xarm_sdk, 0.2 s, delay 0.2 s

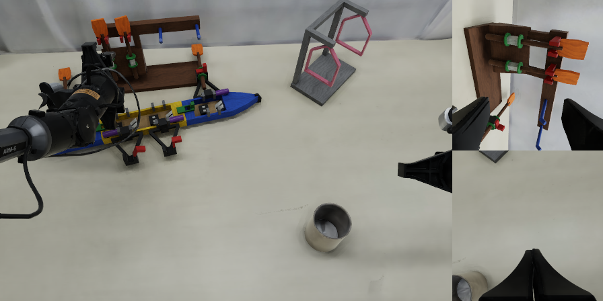R 268 -337 201, 58 -1 -82, -3 -100 -1, 0. L 501 213 164, 90 -8 -43, 43 7 90, 70. Camera -12 7 713, 52 -2 -85, -2 -100 2
right.set_servo_cartesian([267.9, -336.9, 200.8, -179.6, -35.2, -2.1])
right.set_gripper_position(0)
left.set_servo_cartesian([500.6, 212.8, 163.8, 115.5, 5.6, 87.6])
left.set_gripper_position(594)

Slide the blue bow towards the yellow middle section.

right.set_servo_cartesian([267.9, -336.9, 200.8, -179.5, -35.1, -2.1])
left.set_servo_cartesian([466.7, 235.7, 134.4, 136.4, 9.7, 91.1])
left.set_gripper_position(606)
